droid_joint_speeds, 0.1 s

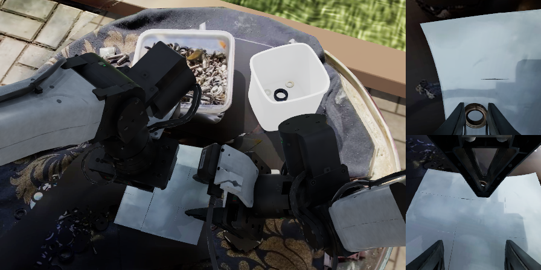R joints 26 116 45 30 -47 -38, 319 -16 17, 14 88 -45, 99 -11 10, 49. L joints -37 121 88 -51 -2 -24, 341 62 20, 12 -4 -99, -21 -98 2, 19. Camera 14 -54 699, 51 5 -86, 8 -100 -1

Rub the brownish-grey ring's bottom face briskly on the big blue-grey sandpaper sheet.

[0.00, 0.00, 0.00, 0.00, 0.00, 0.00, 0.49, -0.33, -0.01, -0.03, 0.06, -0.06, -0.03, 0.86]
